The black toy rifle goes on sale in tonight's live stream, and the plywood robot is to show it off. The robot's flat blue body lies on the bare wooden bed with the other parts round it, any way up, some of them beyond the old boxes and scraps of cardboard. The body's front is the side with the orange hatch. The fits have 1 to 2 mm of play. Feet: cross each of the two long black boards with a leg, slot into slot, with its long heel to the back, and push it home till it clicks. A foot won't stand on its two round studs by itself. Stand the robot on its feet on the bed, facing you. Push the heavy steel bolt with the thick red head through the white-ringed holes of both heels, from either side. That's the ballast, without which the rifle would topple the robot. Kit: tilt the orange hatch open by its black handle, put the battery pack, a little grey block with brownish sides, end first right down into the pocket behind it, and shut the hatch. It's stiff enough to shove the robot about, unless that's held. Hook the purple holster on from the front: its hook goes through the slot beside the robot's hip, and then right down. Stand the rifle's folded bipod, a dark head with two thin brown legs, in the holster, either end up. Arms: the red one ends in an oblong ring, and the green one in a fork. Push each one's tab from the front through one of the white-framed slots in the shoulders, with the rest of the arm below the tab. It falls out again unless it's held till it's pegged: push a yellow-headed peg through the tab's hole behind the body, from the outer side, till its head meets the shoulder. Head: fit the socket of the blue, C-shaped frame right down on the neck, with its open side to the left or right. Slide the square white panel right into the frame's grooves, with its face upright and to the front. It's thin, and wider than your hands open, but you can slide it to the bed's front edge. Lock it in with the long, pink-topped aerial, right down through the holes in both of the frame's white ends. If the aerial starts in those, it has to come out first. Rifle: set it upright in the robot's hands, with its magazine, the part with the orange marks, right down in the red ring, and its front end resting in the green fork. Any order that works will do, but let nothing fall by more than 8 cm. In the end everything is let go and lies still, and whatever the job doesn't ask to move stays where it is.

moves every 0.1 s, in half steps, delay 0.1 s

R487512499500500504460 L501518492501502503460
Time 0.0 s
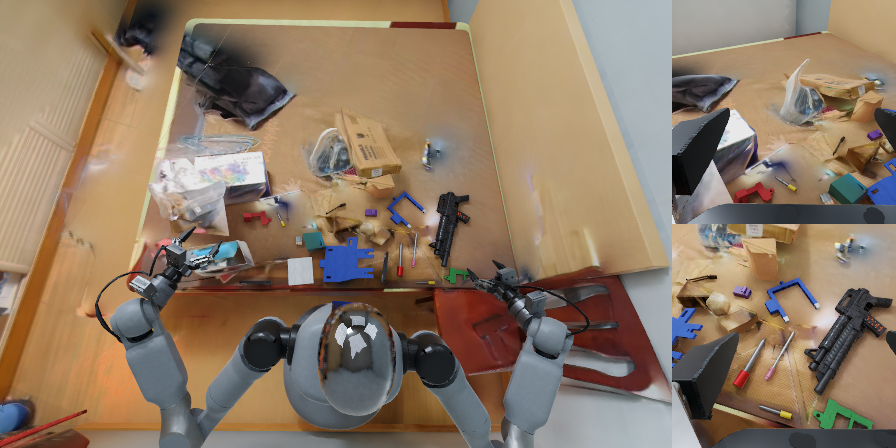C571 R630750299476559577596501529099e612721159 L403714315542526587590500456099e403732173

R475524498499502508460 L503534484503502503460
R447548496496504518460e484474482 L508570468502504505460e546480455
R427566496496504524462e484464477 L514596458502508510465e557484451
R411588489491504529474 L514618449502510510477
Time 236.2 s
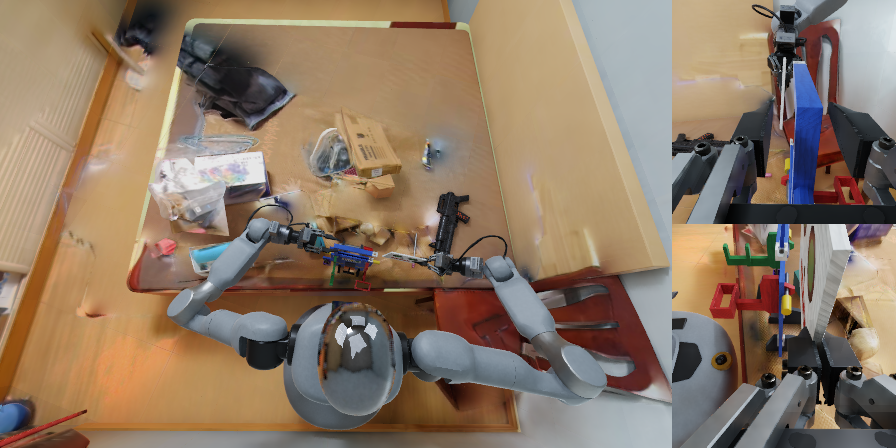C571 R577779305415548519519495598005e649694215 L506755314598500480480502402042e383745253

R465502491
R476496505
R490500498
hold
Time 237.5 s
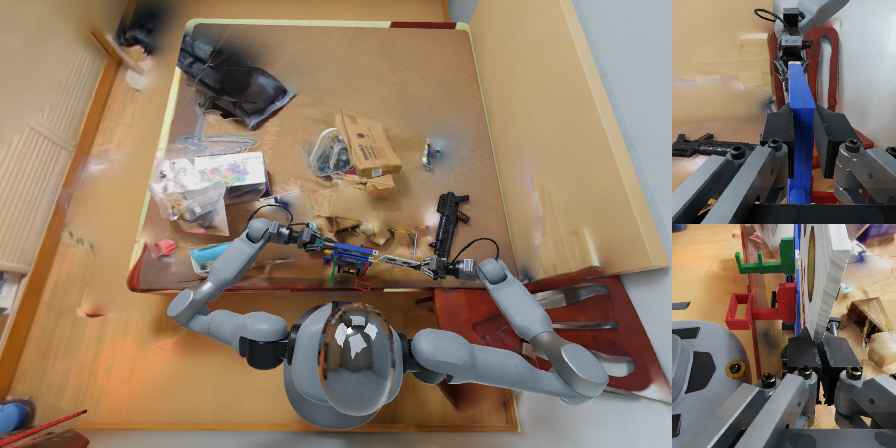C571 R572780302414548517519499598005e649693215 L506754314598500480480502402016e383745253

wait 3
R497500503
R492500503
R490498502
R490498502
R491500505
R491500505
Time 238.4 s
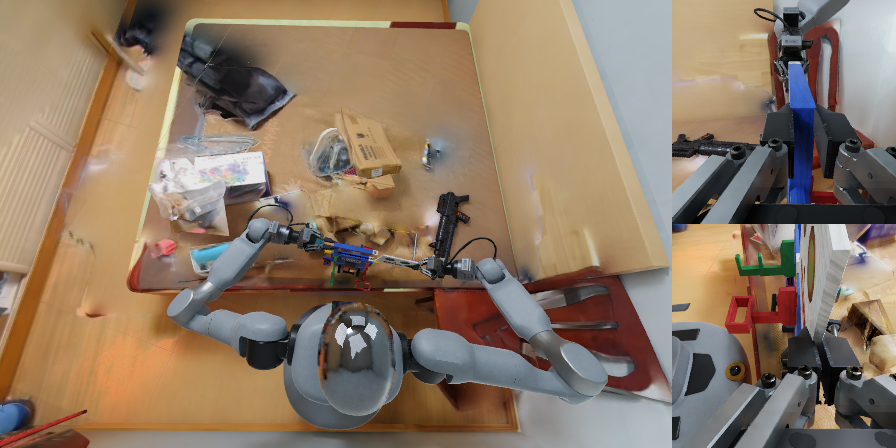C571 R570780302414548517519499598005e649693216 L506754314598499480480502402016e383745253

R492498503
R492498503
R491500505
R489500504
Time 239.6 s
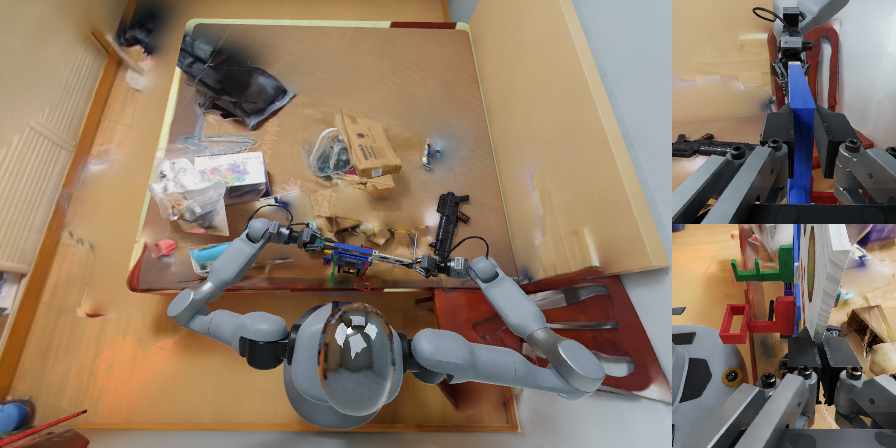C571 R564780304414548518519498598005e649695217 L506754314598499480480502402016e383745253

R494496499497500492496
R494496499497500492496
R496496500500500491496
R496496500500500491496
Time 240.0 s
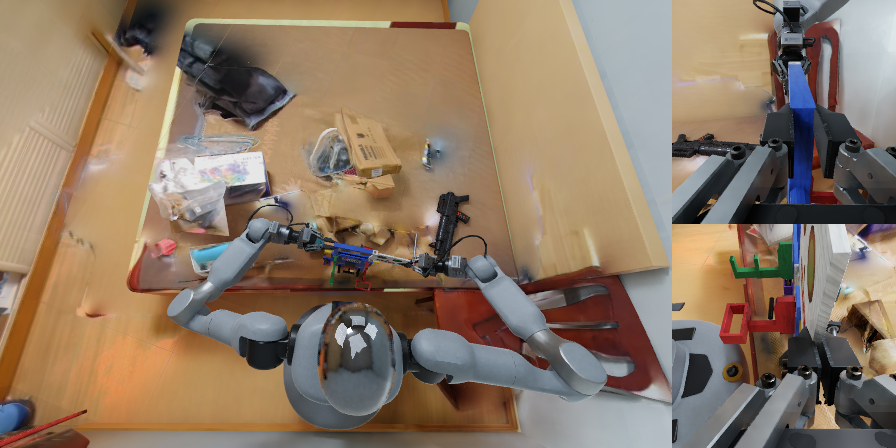C571 R563779304417553517519498598005e649694216 L506754314598499480481502402016e383745253

R494496499497500492496
hold
R496500500
R496500500499500497496
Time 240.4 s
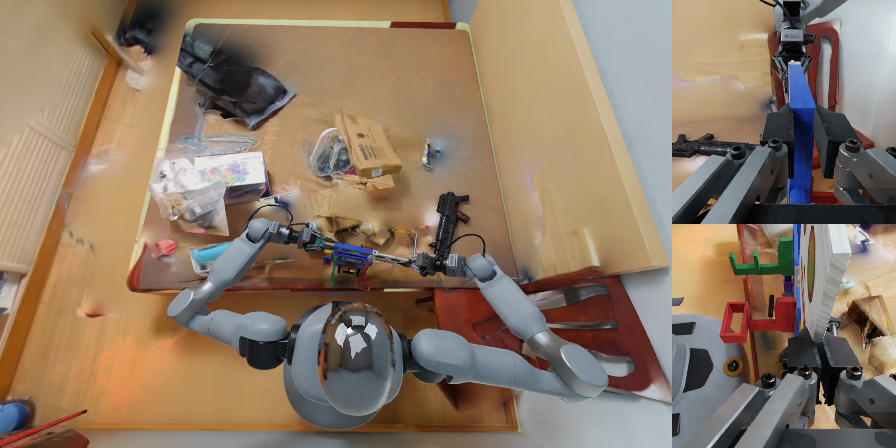C571 R562778304419556517519498598005e649694216 L506754314598499480480502402016e383745253

R491498500
R490498502500500496496
R490498502
R490498502
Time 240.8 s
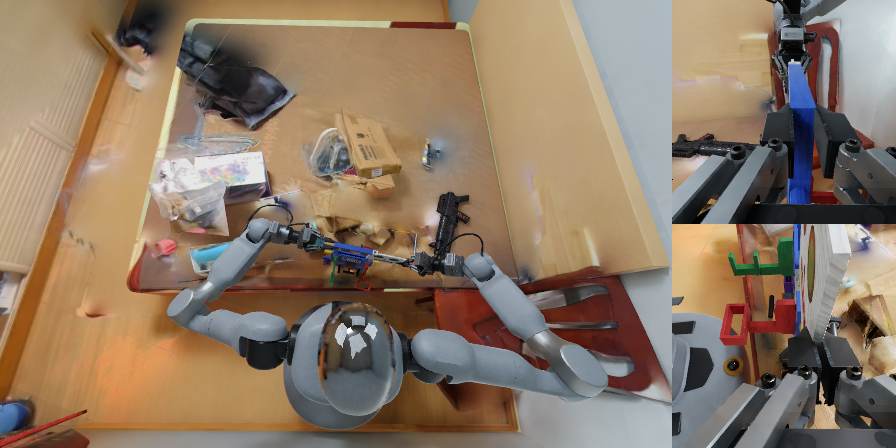C571 R560777305420558517519498598005e649694216 L506754314598499480480502402016e383745253

R491498500499500497496
R490498502
R490498502
R496498500
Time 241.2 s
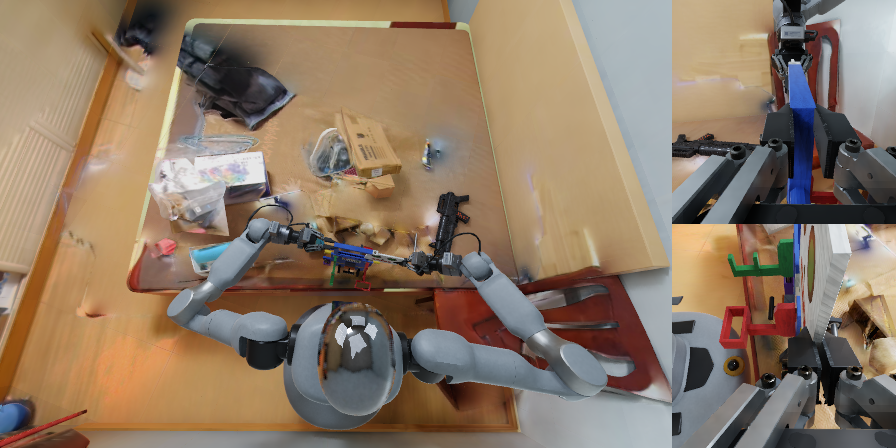C571 R558777305421559516519498598005e649694217 L506754314598499480480502402016e383745253

hold
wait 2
R492500503499500497496
R485500504
R481498504502500496496
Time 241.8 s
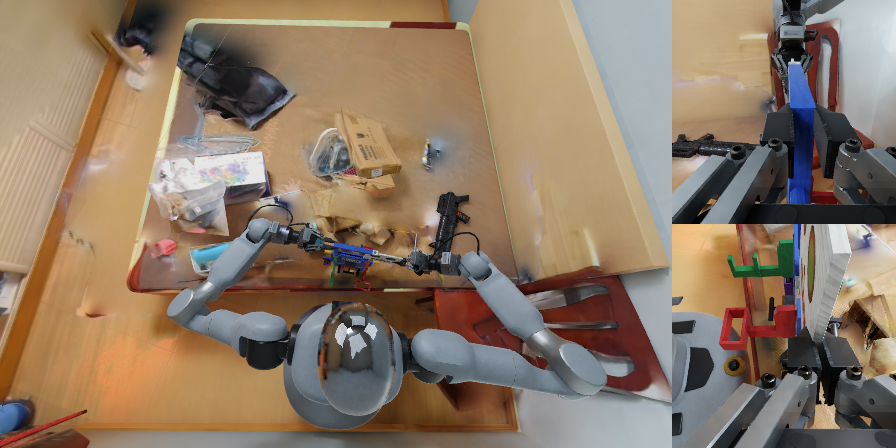C571 R557777305421560516519499598005e649695217 L506754314598499480480502402016e383745253

R481498504
R481500504499500497496
R481500504
R486500502
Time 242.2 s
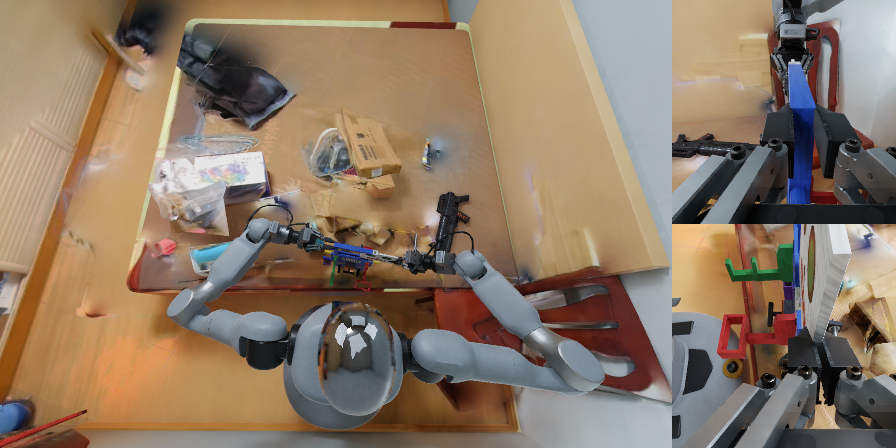C571 R553776306423561516519498598005e650696219 L506754314598499480480502402016e383745253

R486500502
R485500504
R481500504
R481500504
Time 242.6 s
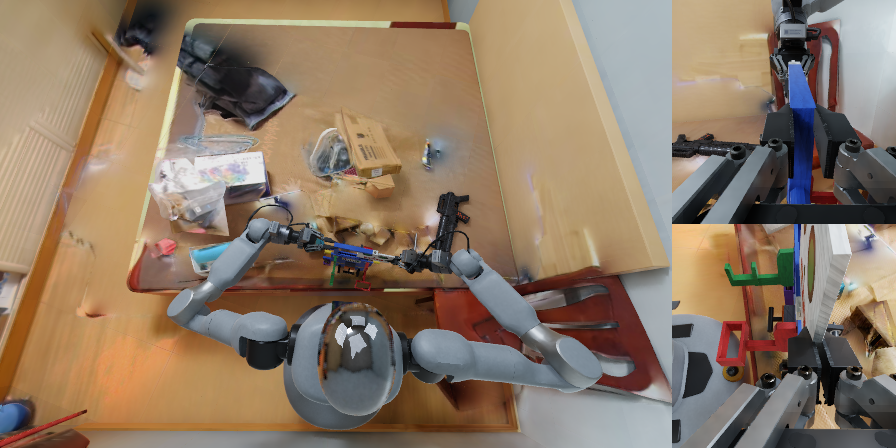C571 R550776306423561516519498598005e650697221 L506754314598499480480502402016e383745253

R481500504
R481500504
R481500504
R481500504
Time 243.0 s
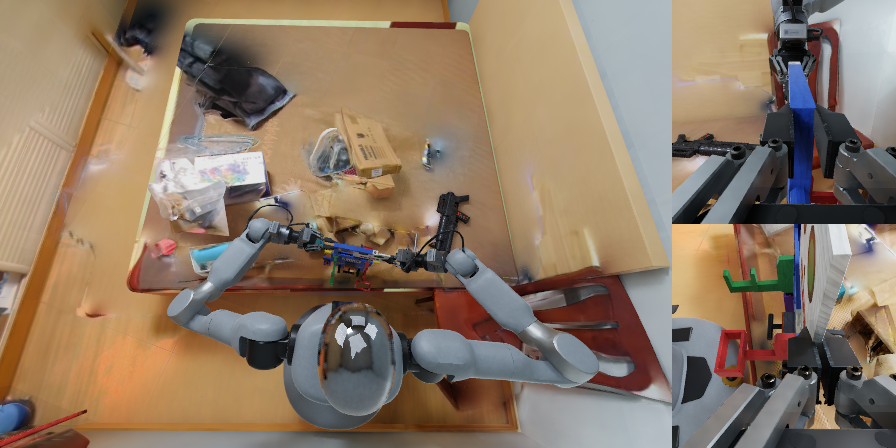C571 R546776307423561516519498598005e650699223 L506754314598499480480502402016e383745253

R481500504
R481500504
R481500504
R481500504
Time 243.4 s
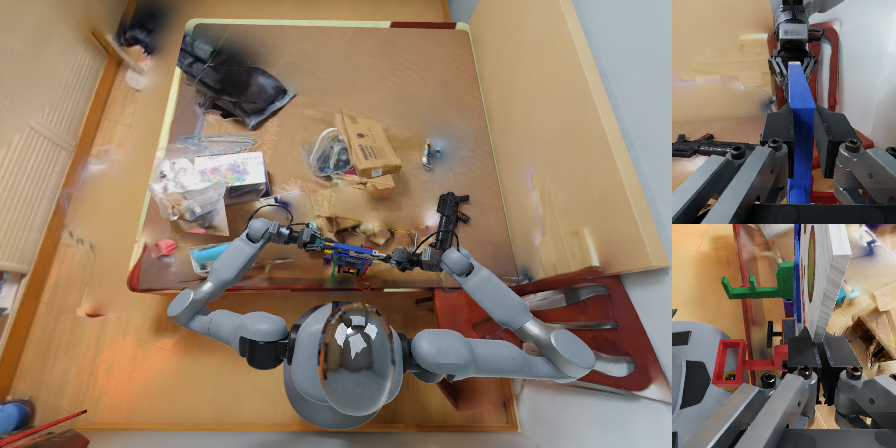C571 R542776308423561516519498598005e650701226 L506754314598499480480502402016e383745253

R481500504
R481500504
R481500504
R481500504
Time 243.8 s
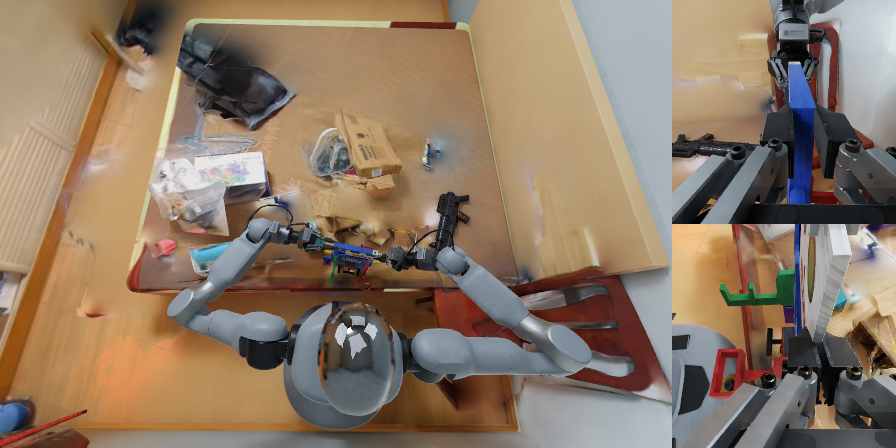C571 R538776309423561516519498598005e650702229 L506754314598499480480502402016e383745253

R481500504
R481500504
R481500504
R481500504
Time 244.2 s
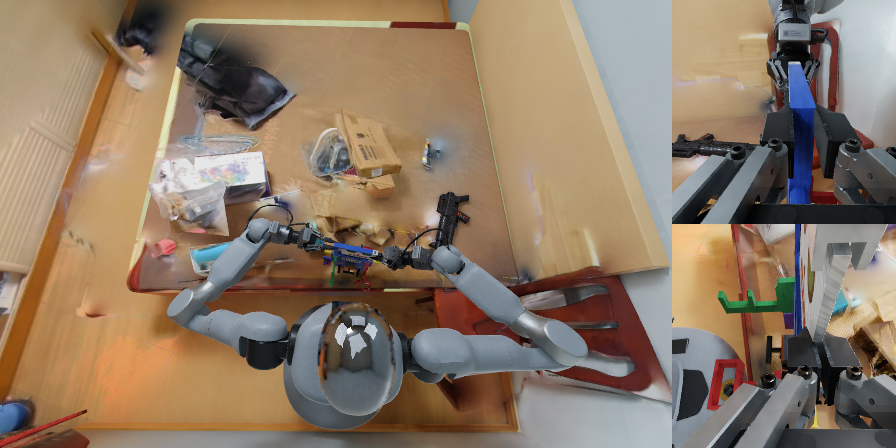C571 R534777309423561516519498598005e650704232 L506754314598499480480502402016e383745253

R481500504
R481500504
R480500506
R481500504e496522514
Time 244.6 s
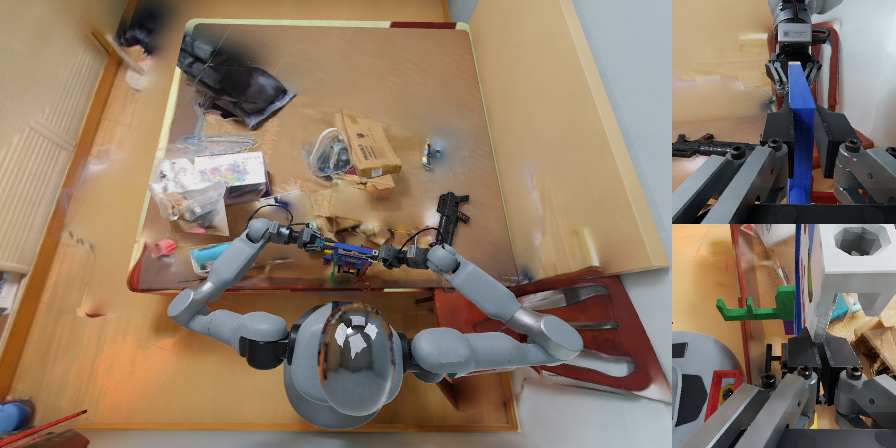C571 R530777310423561516519498598005e649706235 L506754314598499480480502402016e383745253

R489500504e498518505
R491500500
R500500500 L502500495
L502500495
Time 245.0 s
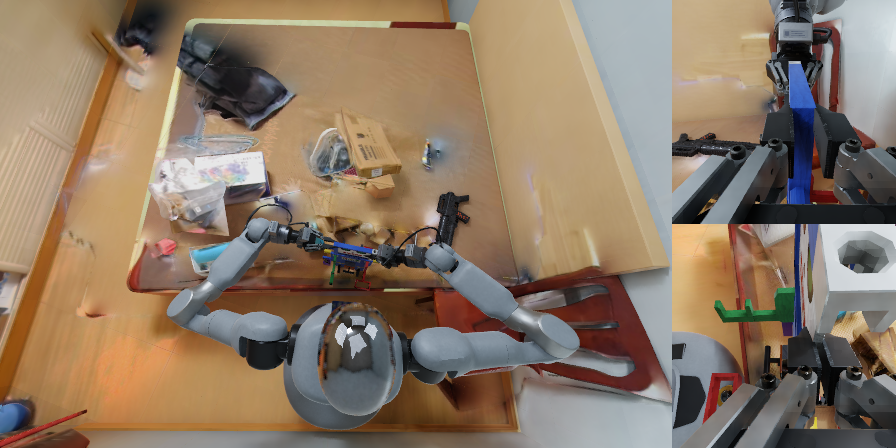C571 R529777311423562517520498598005e649708235 L505754315598500481481502402016e383745253

L502500496
L502500496
L502500496
R500500500500500500531 L502500496
R500500500500500500531 L502500496
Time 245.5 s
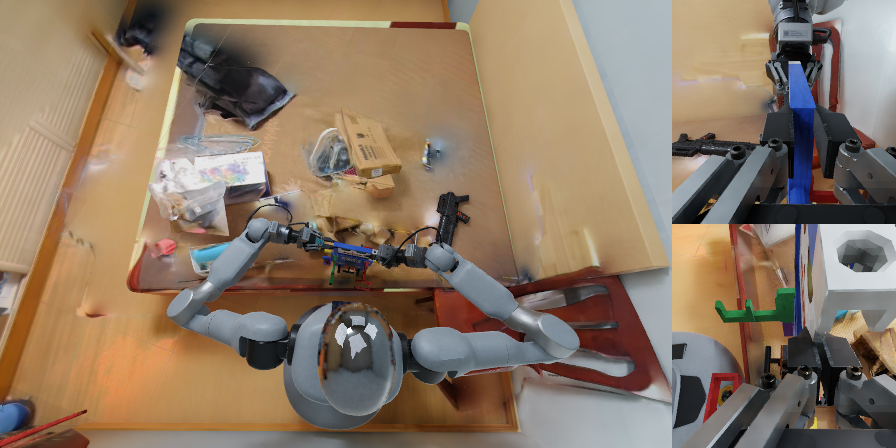C571 R529776311423562516519498598007e649708235 L505754315598500481481502402016e383745253

R500500500500502500525
R500500500500502500508
hold
hold
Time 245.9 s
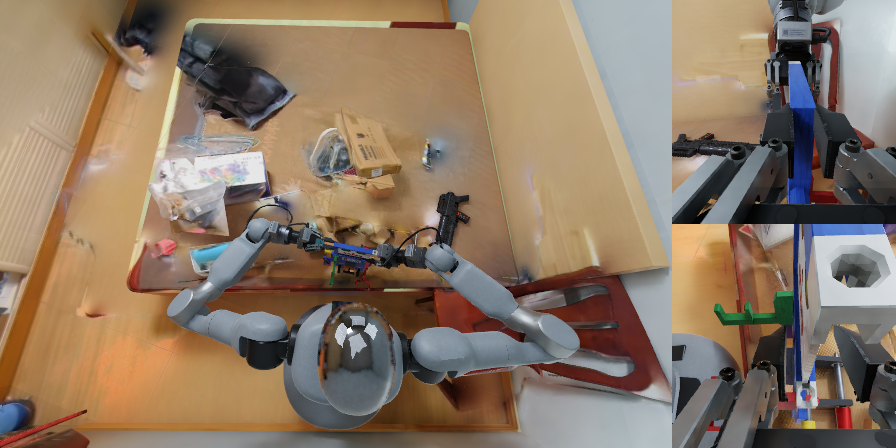C571 R529776311423561517520498598035e649708235 L506755315598500481481502402016e383745253

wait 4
R514490498
R529478493
R551464494503498497500
R562458493504494495500
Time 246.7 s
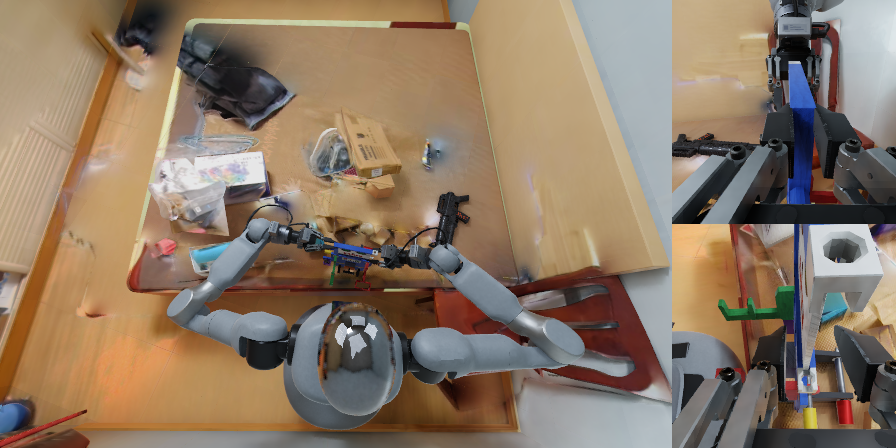C571 R534774309423562516520499598035e650706232 L506755314598500481481502402016e383745253

R574510502512478483500
R578562511520462470500
R578588517522458466500
R575590518524456467500
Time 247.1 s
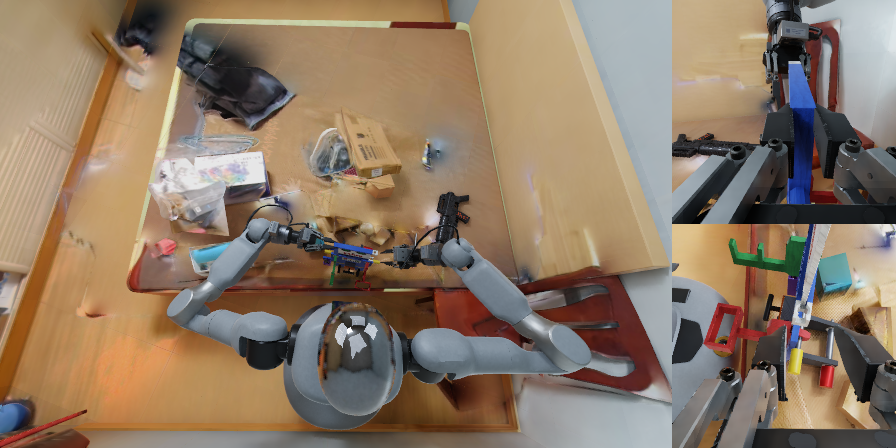C571 R548779309431572508498487599035e650704230 L506755314598500481481502402016e383745253

R575592514523456464500
R575592514523456464500
R573592513522454466500e491540525
R575594509520456465500e492542518
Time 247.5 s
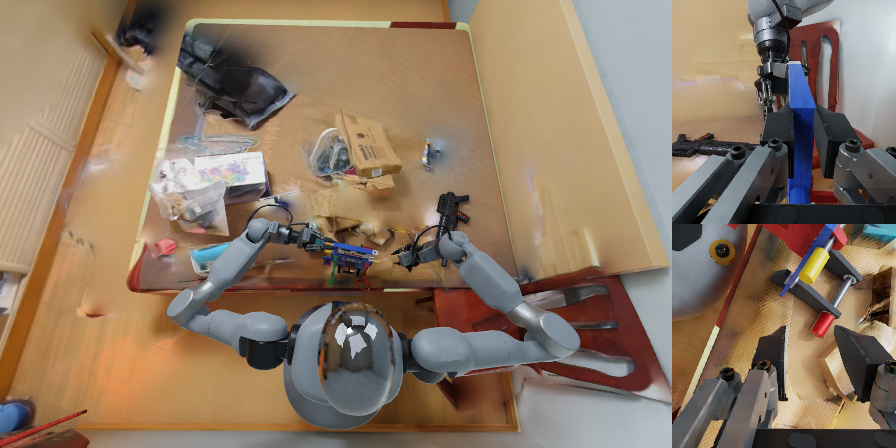C571 R564799312451587502460475588035e649709237 L506755314598500481481502402016e383745253

R570592509520456465500
R570590509522454466500
R569592507522454466500
R572596501520456465500
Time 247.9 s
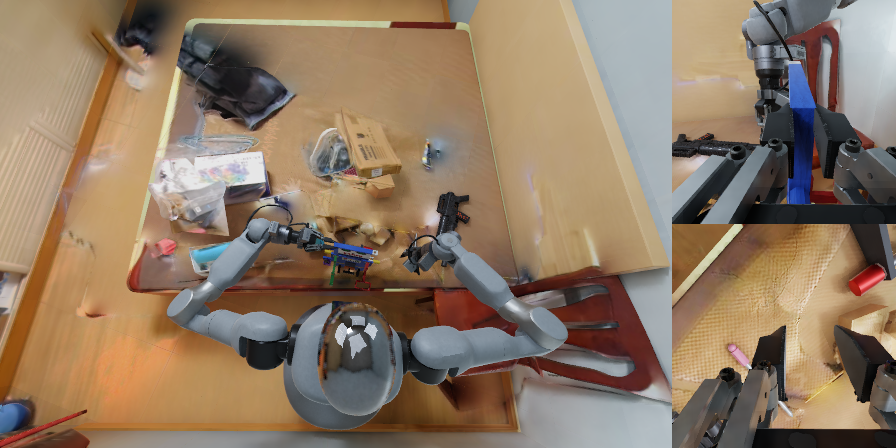C571 R580817315475597506427477564035e647715240 L506755314598500481481502402016e383745253

R567596501518456464500
R570594500518456464500
R557582499515462472500e492530492
R551572494512468477500e494530489
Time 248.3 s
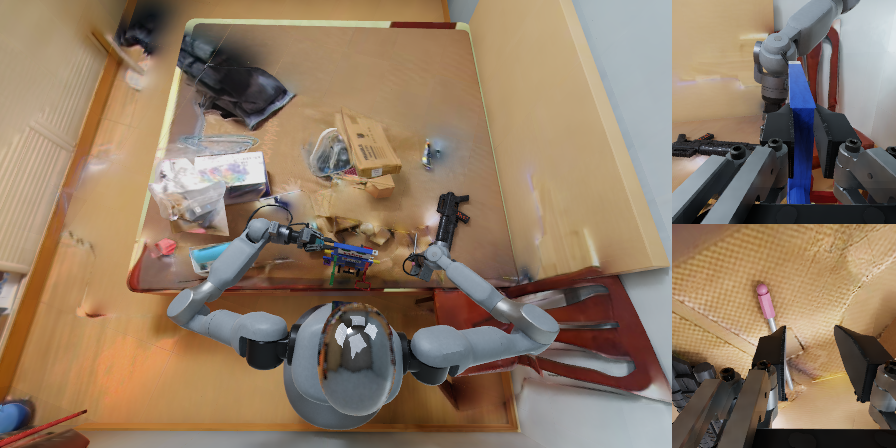C571 R595836317497598517406492534035e646720241 L506755314598499481481502402016e383745253

R535550500509478484500
R525534498506486487500
R511516500503494493500
R502508495
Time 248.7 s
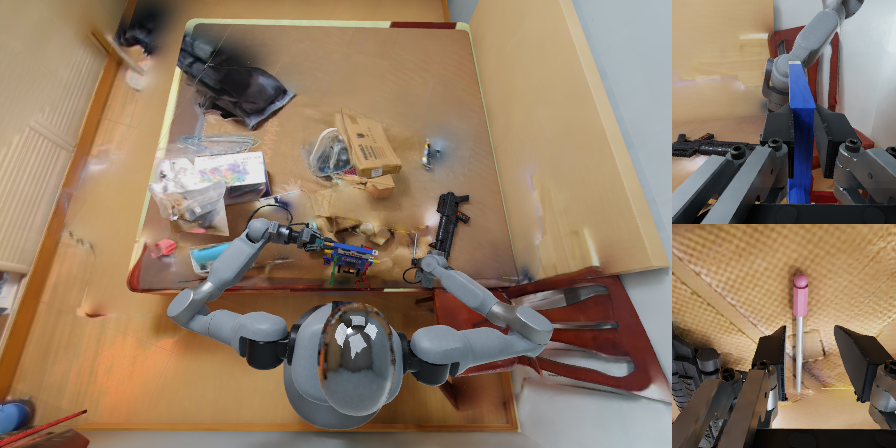C571 R602845317506597524402501519035e645723240 L506755314598499481481502402016e383745253

hold
hold
R502516505
R503532508499498497500
R505546509497498497500
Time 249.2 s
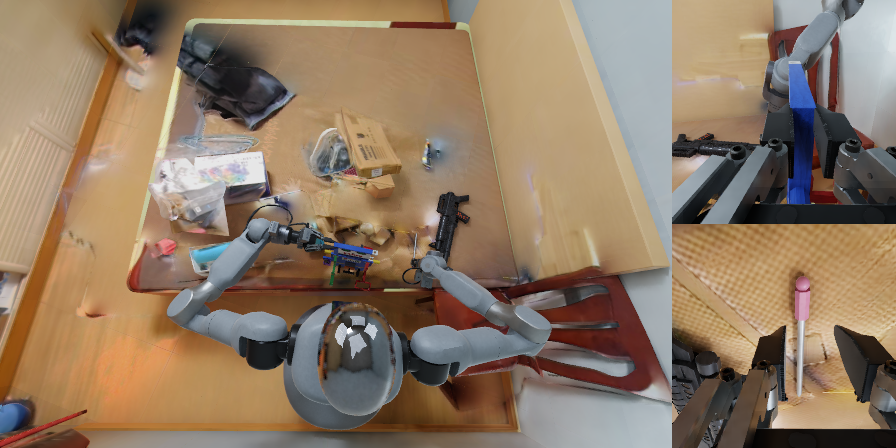C571 R602847318506597524402502519035e645725240 L506755314598499481481502402016e383745253

R505554509496500494500
R507550510
R506546507
R510538507
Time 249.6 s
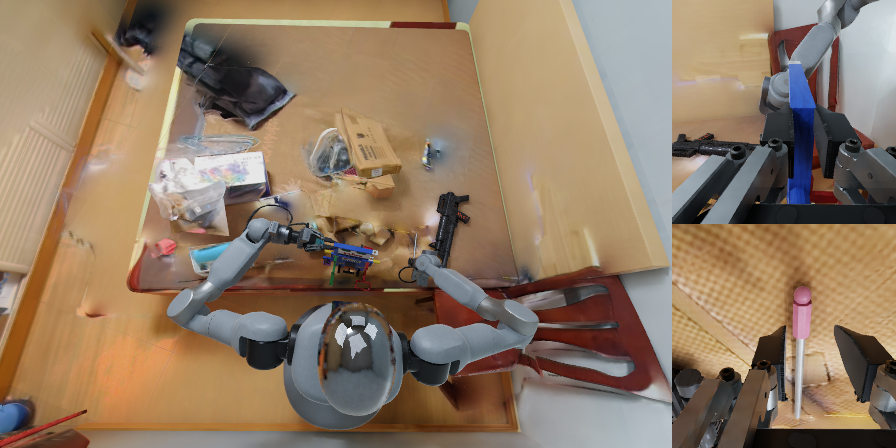C571 R602856320508597523402504518035e642731244 L506755314598499481481502402016e383745253

R506532505
R505518504
R504506502
hold
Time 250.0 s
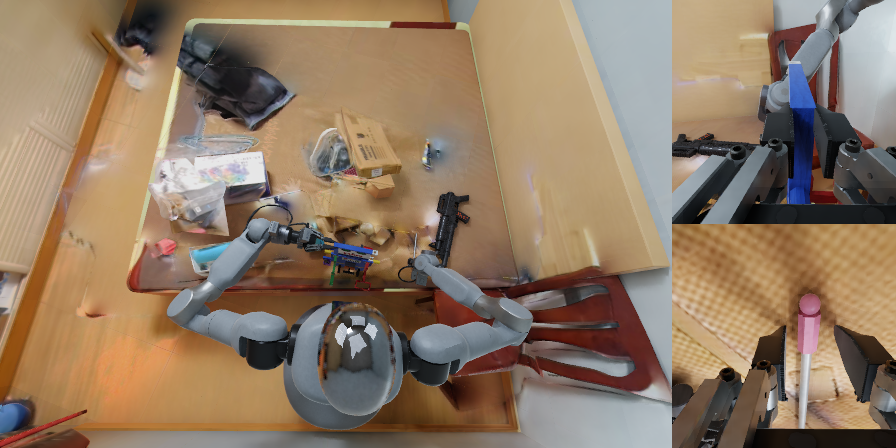C571 R603861321509597523402505518035e640734246 L506755314598499481481502402016e383745253

hold
hold
R500502500500498500465
R500502500500498500465
R501500498500500500477
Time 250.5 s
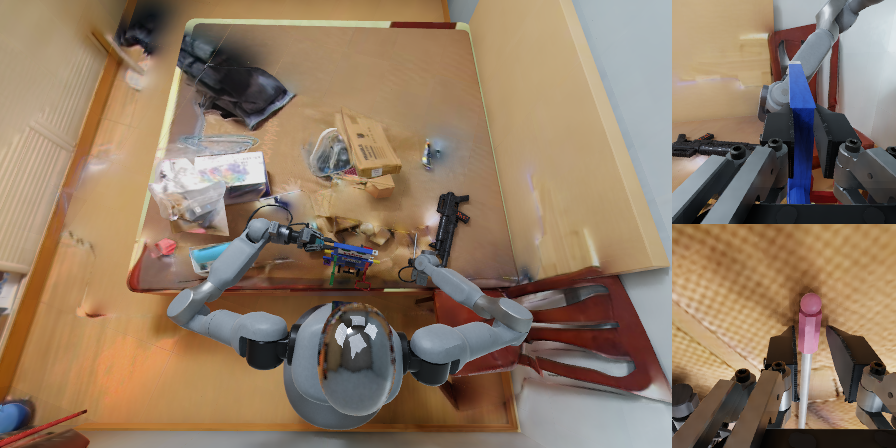C571 R603861321509597523402505518019e640734246 L506755314598499481481502402016e383745253

R501500498500500500488
R501500498500500500488
R500500500500500500488
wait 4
R500482500
R500462500
R492432512501510507490
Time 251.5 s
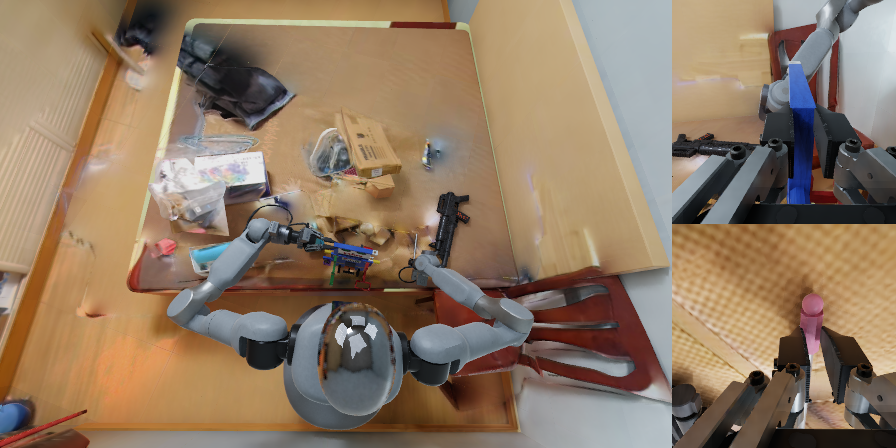C571 R603860320509597522402505518013e641733245 L506755314598499481481502402016e383745253

R481412522502522516490
R466404537500536524490
R456406544499546532490
R448400547499550537490
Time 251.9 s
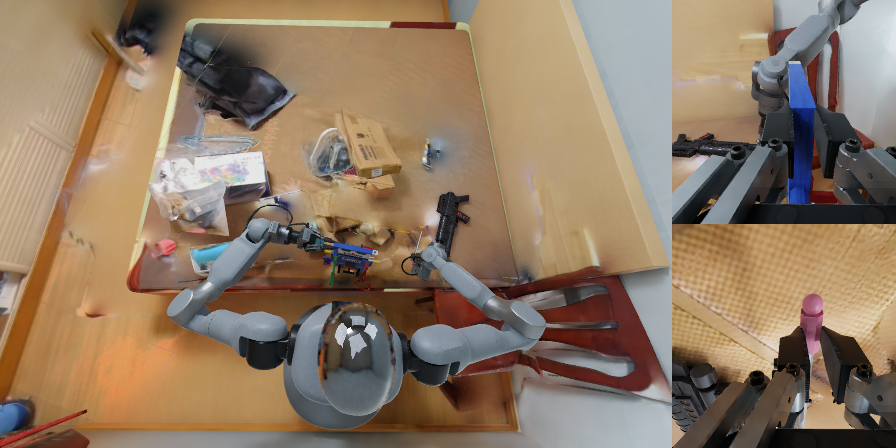C571 R598844323499598519408492538013e644727243 L506755314598499481481502402016e383745253

R453396542497550536490e506490487
R440388537494546537490e503494488
R432384529491544540490
R433380523489538539490
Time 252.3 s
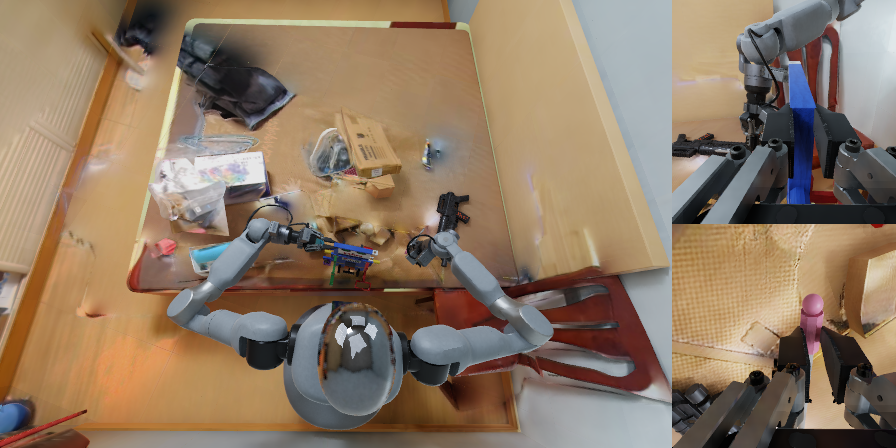C571 R586823329478596517433472569013e645724241 L506755314598499481481502402016e383745253

R435378519487536538490
R433376512486530537490
R434376506486526537490
R436374500486522536490e502500490
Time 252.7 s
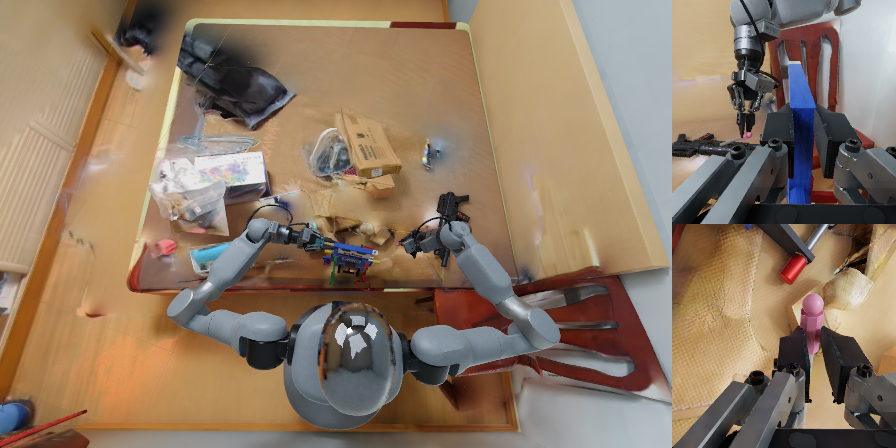C571 R571799331455588514463467587013e646721240 L506755314598499481481502402016e383745253

R440376493485518535490e500502491
R439374488484514537490
R443376486485512535490
R449374482485510533490
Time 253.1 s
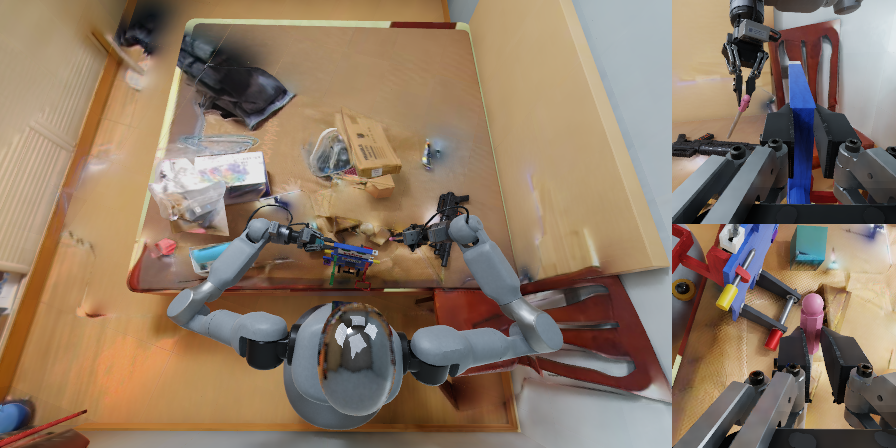C571 R557773328434575510483472594013e647720239 L506755314598499481481502402016e383745253

R450374475485506533490
R456374472484504530490
R457372468484502530490
R461372465486500531490
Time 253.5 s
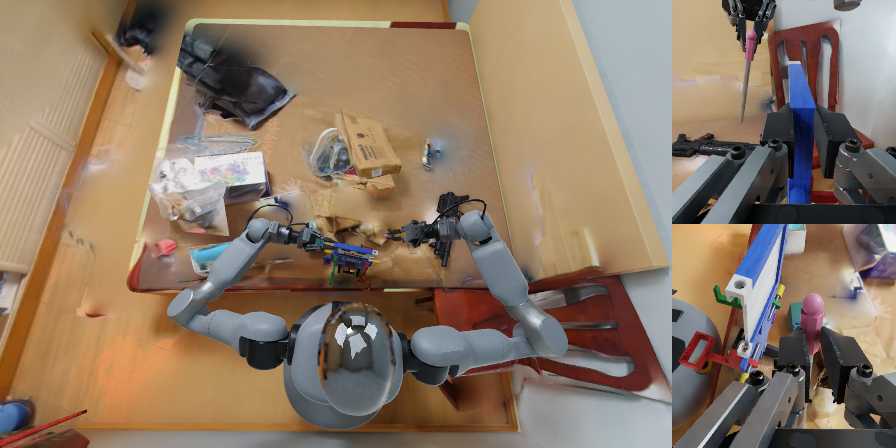C571 R547747322418557505494482598013e647717238 L506755314598499481481502402016e383745253

R465374460487498529490e500502496
R473376457486496527490e499504497
R474376456487494529490
R478400462489494524490
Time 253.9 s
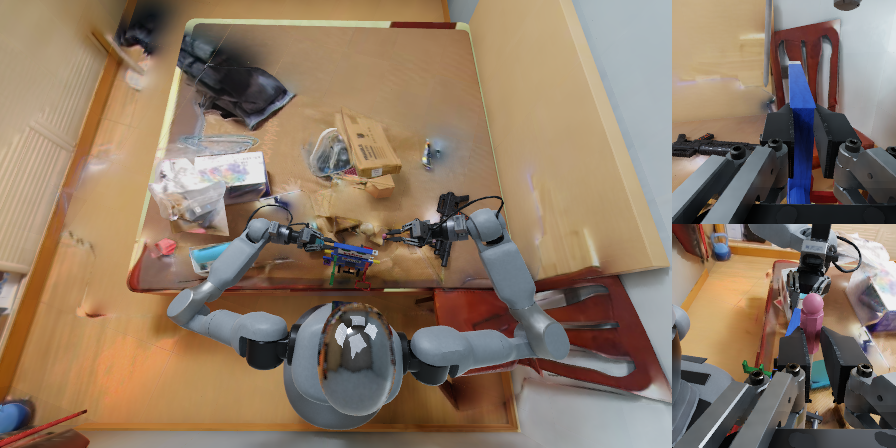C571 R539721313407538498495493600013e648716237 L506755314598499481481502402016e383745253

R484420467491496520490
R489468480495498511490
R497516492498500504490
R497520497
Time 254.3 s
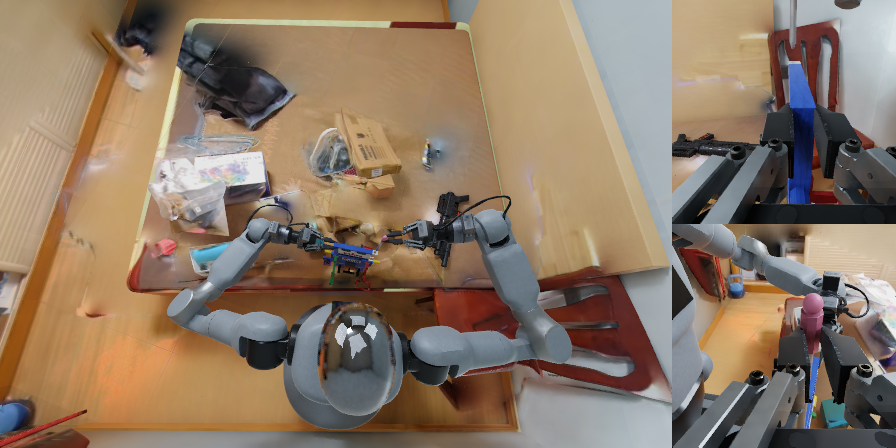C571 R537709308404526494493497600013e648715236 L506755314598499481481502402016e383745253

R499508497
hold
hold
R499502497501498498490
R499506497502498496490
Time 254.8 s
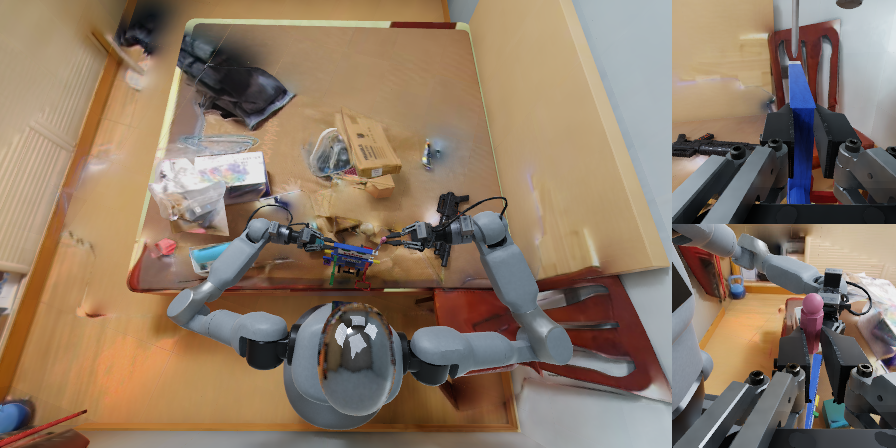C571 R536711308404526494493498600013e648715235 L506755314598499481481502402016e383745253

R498504499
R498504499
R498508499
R498510499
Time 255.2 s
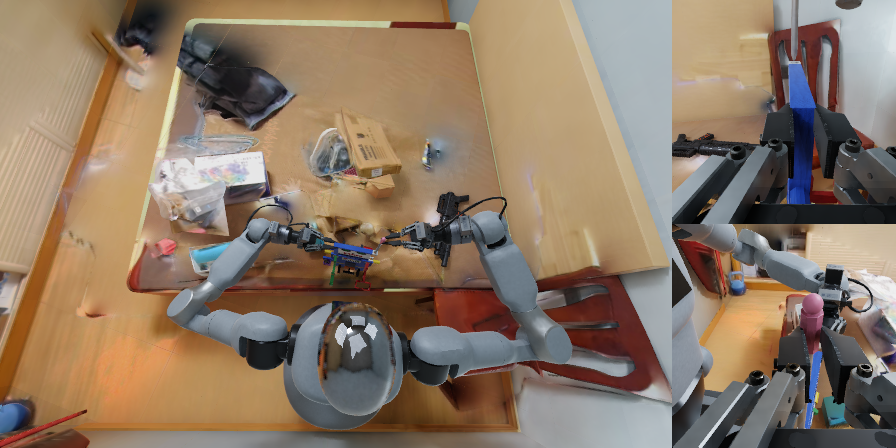C571 R536712308404527493492497600013e648715235 L506755314598499481481502402016e383745253

R500512500
R500512500e503488493
R500512500e503488493
R500510500
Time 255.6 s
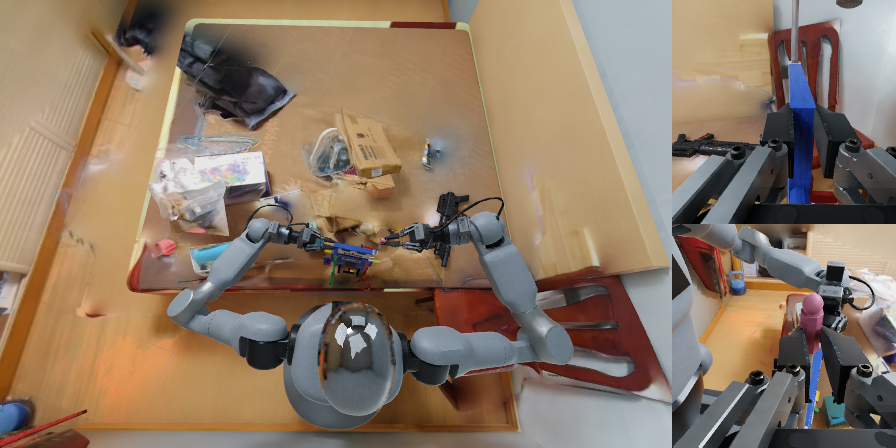C571 R536714308404527493492497600013e648715235 L506755314598499481481502402016e383745253

R500508500
R500510500
R500506500
hold
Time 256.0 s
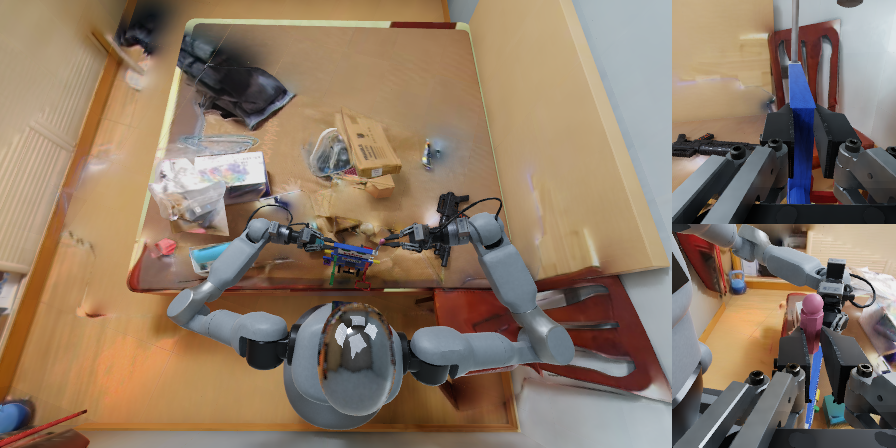C571 R536716308404527493492497600013e648714234 L506755314598499481481502402016e383745253

hold
hold
R500492500
R500482500
R500482500
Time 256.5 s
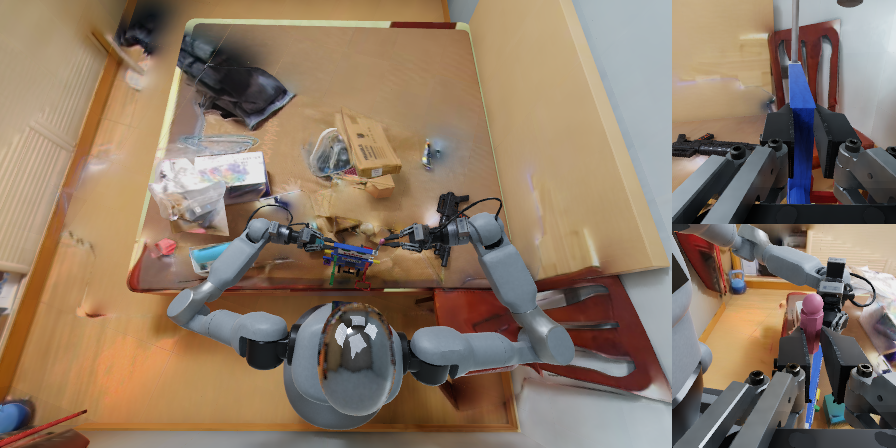C571 R536716308404528493492498600013e648714234 L506755314598499480481502402016e383745253

R500490500
hold
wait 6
R500504500499502502490
R498508499500502504490
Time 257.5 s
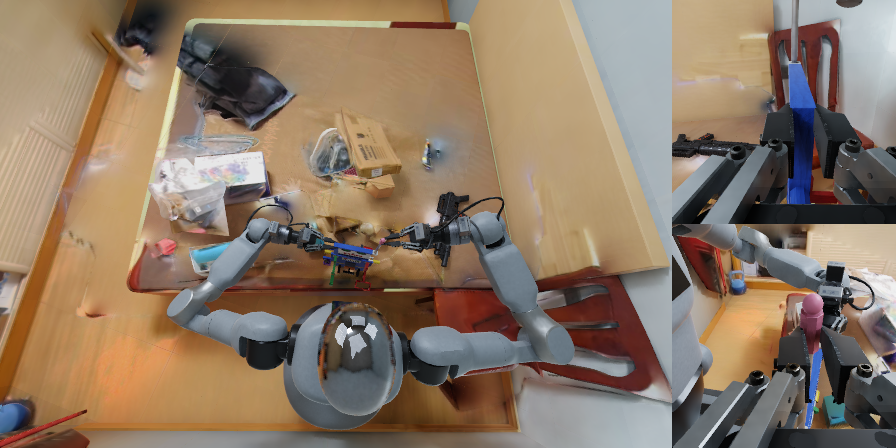C571 R536714308404527493492497600013e648714234 L506755314598499480481502402016e383745253

R498524499
R498534499
R500544500
R500546500
